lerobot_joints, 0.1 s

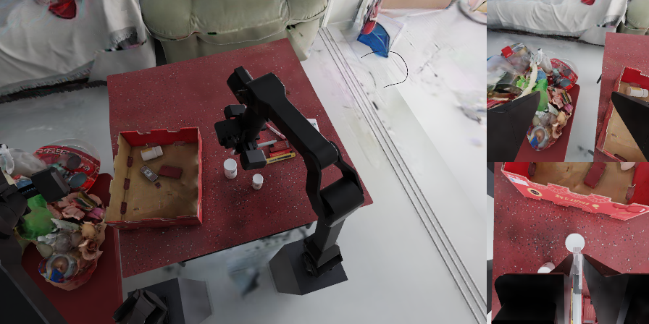R joints 14 104 96 -77 -19 -76, 331 -90 162, 1 34 -94, 100 2 1, 9. L joints 32 69 76 -48 10 15, 304 384 286, 72 24 -65, 25 -97 -8, 86. Camera -8 -15 802, 42 -12 -90, -28 -96 -1
{"right_j1.pos": 13.7, "right_j2.pos": 103.8, "right_j3.pos": 96.3, "right_j4.pos": -77.2, "right_j5.pos": -19.2, "right_j6.pos": -76.4, "right_grip.pos": 10, "left_j1.pos": 32.3, "left_j2.pos": 69.4, "left_j3.pos": 76.2, "left_j4.pos": -48.4, "left_j5.pos": 10.4, "left_j6.pos": 15.2, "left_grip.pos": 100}

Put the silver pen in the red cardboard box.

{"right_j1.pos": 23.0, "right_j2.pos": 107.4, "right_j3.pos": 105.5, "right_j4.pos": -77.7, "right_j5.pos": -18.8, "right_j6.pos": -66.6, "right_grip.pos": 0, "left_j1.pos": 32.3, "left_j2.pos": 69.4, "left_j3.pos": 76.2, "left_j4.pos": -48.4, "left_j5.pos": 10.4, "left_j6.pos": 15.2, "left_grip.pos": 100}
